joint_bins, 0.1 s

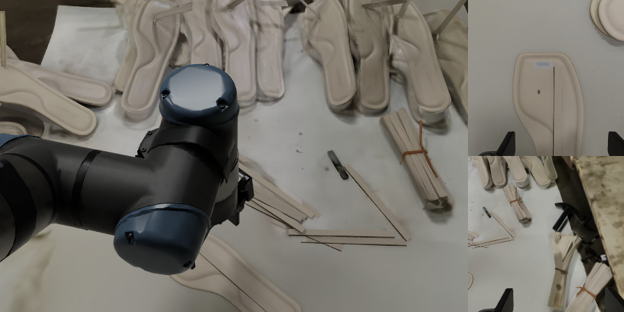R joints -73 -54 -112 -78 82 16, 372 -317 416, 47 -1 -88, -3 -100 0, 88. L joints -91 -101 -118 -51 90 -61, 482 109 69, 0 0 -100, 86 -51 0, 88. Camera 150 0 765, 57 13 -81, 21 -98 0

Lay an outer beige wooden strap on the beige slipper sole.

128 128 128 128 128 128 255 125 131 131 122 128 125 255
